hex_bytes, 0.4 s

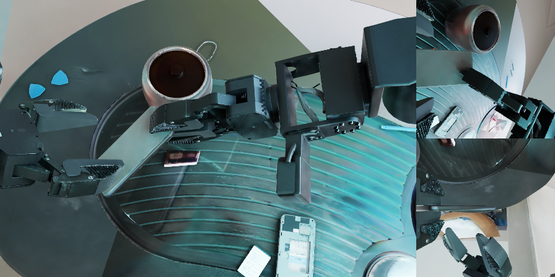R -38 548 238, -87 50 -2, -50 -87 0, 8. L -102 543 217, 78 54 30, 51 -29 -81, 82. Camera 708, 5 92 38, 100 -5 0

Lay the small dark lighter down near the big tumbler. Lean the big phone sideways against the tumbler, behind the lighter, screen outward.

7E179F7EB8347F696DFFF8F07D25D47FA7FD7FB015
